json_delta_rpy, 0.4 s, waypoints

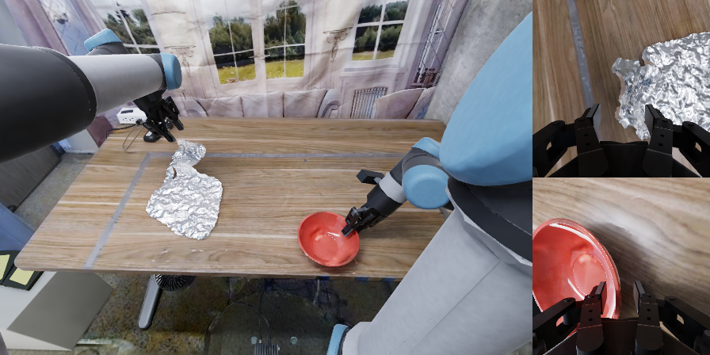R 408 -212 42, -16 44 -88, 31 -83 -47, 32. L 679 325 176, -2 -38 -93, -97 22 -7, 50. Camera 31 22 658, 68 1 -73, 1 -100 0

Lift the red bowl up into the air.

{"right": {"position": {"x": -0.2, "y": 0.5, "z": -0.4}, "rotation": {"roll": 0.2, "pitch": 0.2, "yaw": 0.0}, "grip": 0.00}, "left": {"position": {"x": -0.1, "y": 0.0, "z": -0.1}}}
